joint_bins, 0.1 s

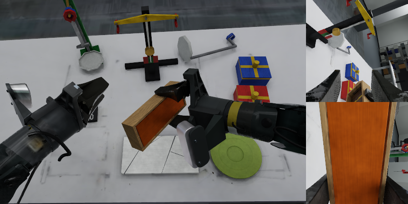R joints 40 77 -31 -49 -23 -37, 243 -13 184, 47 77 -43, 46 20 87, 59. L joints -36 54 -16 -4 -23 -68, 253 121 237, 80 -55 -23, -3 -42 90, 36. Camera 17 -2 569, 52 5 -85, -2 -100 -7

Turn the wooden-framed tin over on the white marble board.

136 130 124 137 144 131 127 132 138 124 118 124 148 94
